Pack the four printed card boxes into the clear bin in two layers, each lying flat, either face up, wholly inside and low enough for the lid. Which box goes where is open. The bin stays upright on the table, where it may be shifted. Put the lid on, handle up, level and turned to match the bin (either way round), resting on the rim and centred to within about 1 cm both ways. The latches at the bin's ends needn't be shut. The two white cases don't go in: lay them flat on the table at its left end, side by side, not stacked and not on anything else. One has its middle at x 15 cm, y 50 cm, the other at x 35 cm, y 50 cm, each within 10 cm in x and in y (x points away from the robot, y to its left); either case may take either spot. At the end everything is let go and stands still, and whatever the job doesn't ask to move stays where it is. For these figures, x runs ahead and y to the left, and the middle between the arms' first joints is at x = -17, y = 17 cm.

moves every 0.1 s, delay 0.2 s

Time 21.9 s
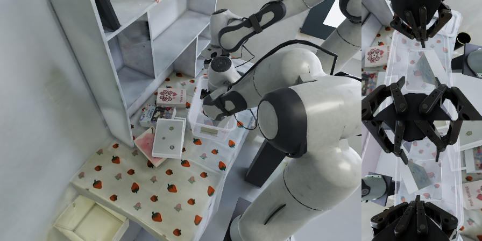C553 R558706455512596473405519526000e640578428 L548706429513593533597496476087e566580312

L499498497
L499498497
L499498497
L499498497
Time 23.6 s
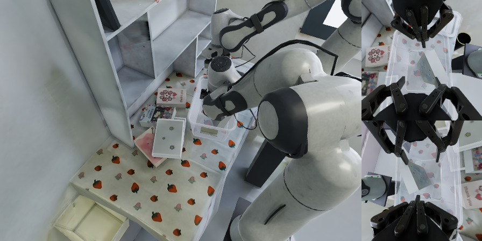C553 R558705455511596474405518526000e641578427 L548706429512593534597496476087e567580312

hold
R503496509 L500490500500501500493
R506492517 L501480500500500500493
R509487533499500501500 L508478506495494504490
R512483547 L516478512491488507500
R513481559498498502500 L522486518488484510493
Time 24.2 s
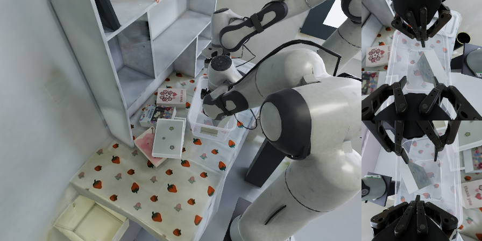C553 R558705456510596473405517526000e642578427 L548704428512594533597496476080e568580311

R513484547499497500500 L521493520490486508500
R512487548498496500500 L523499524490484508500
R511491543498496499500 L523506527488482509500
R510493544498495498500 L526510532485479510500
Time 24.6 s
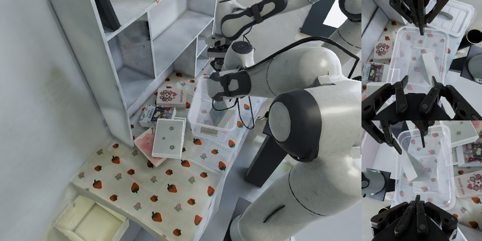C553 R560701468505596471405513527000e642578429 L554698428498597523599504490073e570579309

R509497536499496497500 L530513538485479510494
R507501526499496495500 L530517542486479509494
R506504518500497494500 L520523538490485505494
R506504513500497494500 L509529532494491501500
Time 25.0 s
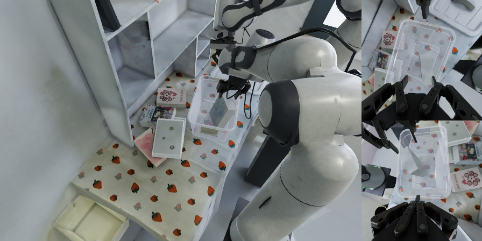C553 R561698476501595470404509525000e642578430 L561698430481598506598519510070e568582317

R506504512500497494500 L498532525498496499500
R507503512500497495500 L491530519
R505502511500498496500 L492527516
R503502509500499497500 L496524517
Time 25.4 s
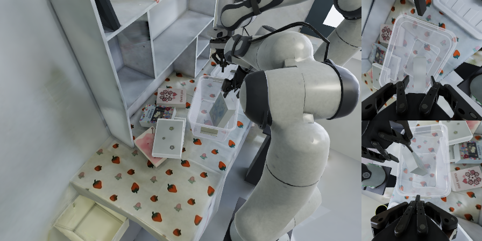C553 R561698478504595470404511524000e641578431 L565704435477597496596523518067e563587329

R502502505 L498525518
L499527517
L500523516
R501498498 L502519516
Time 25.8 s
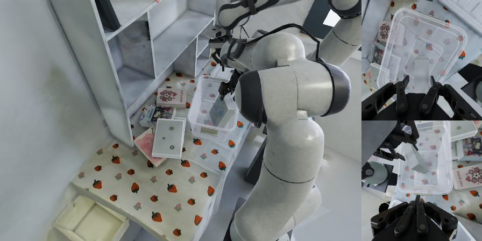C553 R562699481507595470404515523000e638578433 L562708435477597495595524518067e561588332

R501498498 L503515515
R500498498 L503512515503501499500
R500498498 L503511515503501499500
R500498498 L502511515503501499500
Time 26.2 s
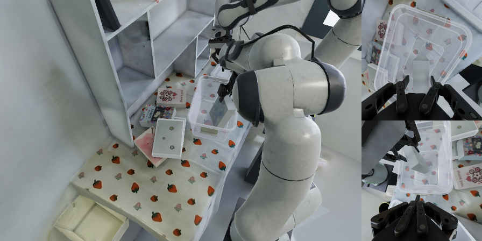C553 R562699481508595469404515523000e637578433 L562711435477597495595523518067e560589333

R501498498 L502510513
R501498498 L502508510
R500498498 L501504507
R501498498 L500500505
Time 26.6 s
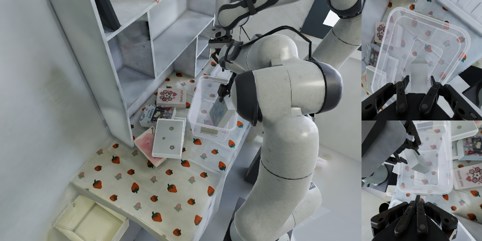C553 R562699481508595469404515523000e637578433 L562713437477597497596523518067e560590335

R501498498 L500498503
R501498499 L500497500
R501499499 L500497498
R502500498 L500498497
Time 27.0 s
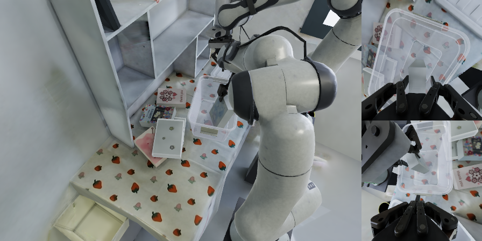C553 R562699481507595470404515523000e638578433 L563714439478598498596522518067e559592337

R502501498 L500498497
R502502498 L500498497
R501501499 L500498497
L500498497
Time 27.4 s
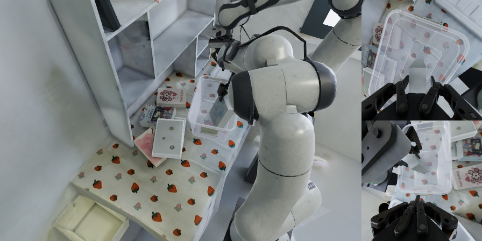C553 R562699480507595470404514523000e638578433 L563714439478598498596522518067e559592337

L500498497
L500498497
L499498497499500501460
L499498497499500501460
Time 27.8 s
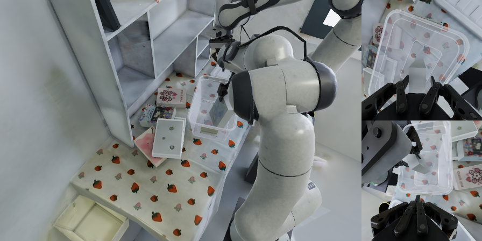C553 R562699480507595470404515523000e638578433 L563714440478598498596522518067e559592337

L499498497500500501460
L500498499500500500460
L501500499500500500460
L500500499500500500460
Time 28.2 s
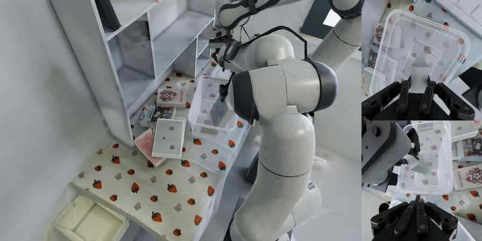C553 R562699480507595470404514523000e638578433 L562714439478597497596522518044e559591336

L500500499500500500460
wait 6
L498495499
L495490499
L489489501500506497490
L484490504499512494490
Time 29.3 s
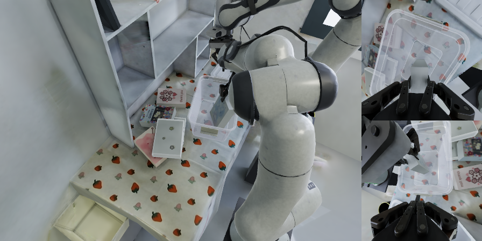C553 R562699480507595470404514523000e638578433 L562713439478597497596523518043e559591336

L480494506499517490490
L479498508499519488490
L480500511500520487490
L483502512500520487490
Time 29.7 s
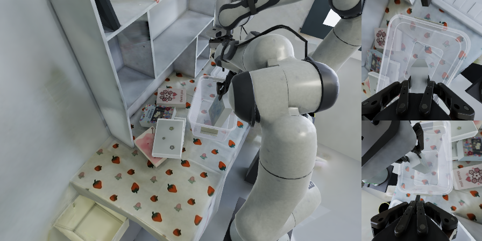C553 R562699480507595470404515523000e638578433 L558711439480598498598520508043e558590335

L485502514500520487490
L487503516500520486490
L490507517501517487490
L492510520501515488490
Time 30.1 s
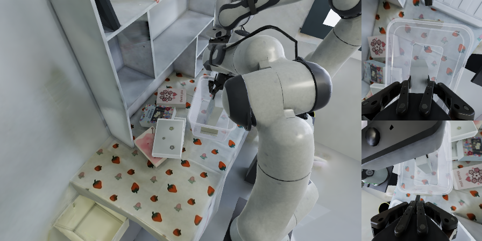C553 R562699480507595470404514523000e638578433 L551710440489599498599511488043e554590333

L497513520502510490490
L502514519502506491490
L505511518502503493490
L505507517502502494490
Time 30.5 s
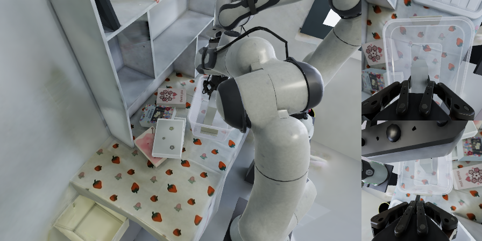C553 R562699480507595470404514523000e638578433 L547712440494600498597505476043e551591333

L505506516502502494490
L505506516502502494490
L505506516502502494490
L504506515502501494490
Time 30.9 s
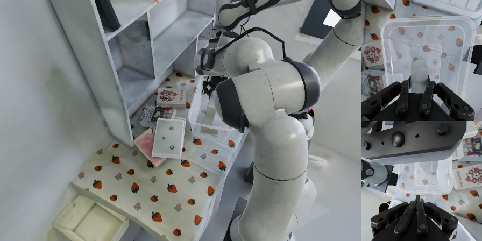C553 R562699480507595470404514523000e638578433 L548713441495600498597504475043e550592334

L502506511501500495490
L501505506501500497490
L502505502
L502505499
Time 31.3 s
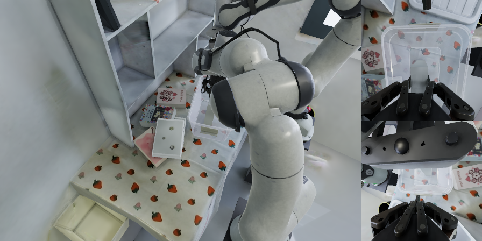C553 R562699480507595470404514523000e638578433 L548713445499600500597501474043e548594336

L503506499
L503505499
L503505499
L503505499
L503505499
L503505499
L503505499
L503505499
L501503499500500499525
L500500500500500499525
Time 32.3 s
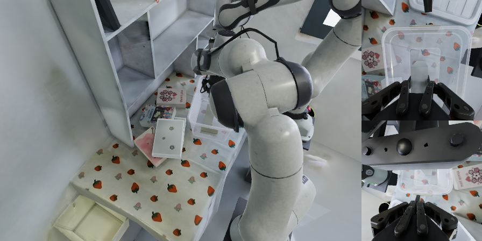C553 R562699480507595470404514523000e638578433 L548713445500600500597500474043e548594336

L500490499500500499525
L499479498500500500518
L496467494501500500500
L493459487501500500500
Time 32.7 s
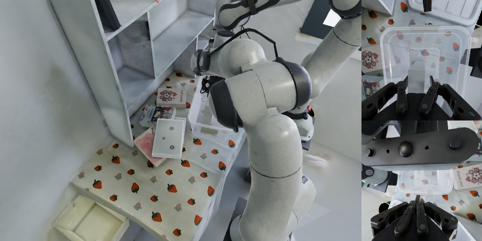C553 R562699480507595470404514523000e638578433 L549713445501600500596499474065e548594336

L488463469504499497488
L483469454507498495488
R495503490500500499500 L480478440509497494479
R489505480500500498500 L477486432511496494490
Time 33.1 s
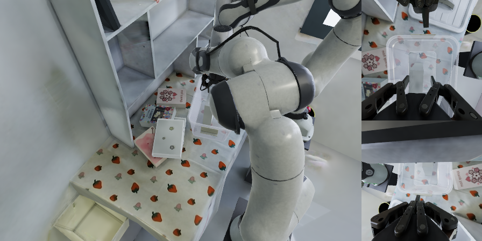C553 R562699480507595470404514523000e638578433 L550706447509600504596492474061e548592332

R483507469500500496500 L477490428511496495481
R478510460500500496500 L478491427511496495490
R477515458499501496500 L481498433510496497479
R478519459499501496500 L483504439509496498488
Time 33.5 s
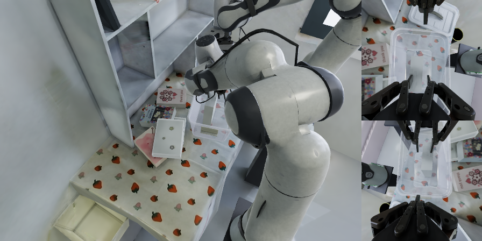C553 R560699476509595471404516523000e638578432 L546703434525595517594480474040e554584320

R481527467498502497500 L486516455505496502479
R484534473497502497500 L490525469502497504490
R488540481497502498500 L493531481500498504481
R491543487496502499500 L497535489500499503490
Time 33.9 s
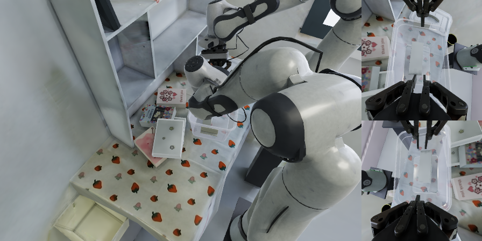C553 R555702466513595473405519523000e635578431 L542706422530592526594476475019e562580312

R493543489496502499500 L499536494500499502486
R494542490497501500500 L501537496499500501495
R494541490497500500500 L501535497
R494541489497500501500 L500532497
